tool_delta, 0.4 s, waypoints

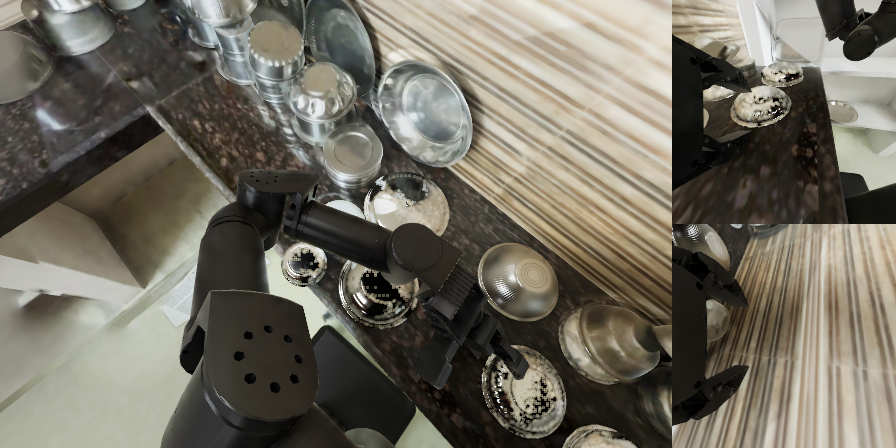R 658 443 -77, 45 24 86, 89 -3 -46, 103. L 325 652 -49, 59 67 -46, -53 74 40, 74. Camera 698, 0 93 36, 100 0 0

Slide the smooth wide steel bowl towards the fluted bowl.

L501491398497498477501
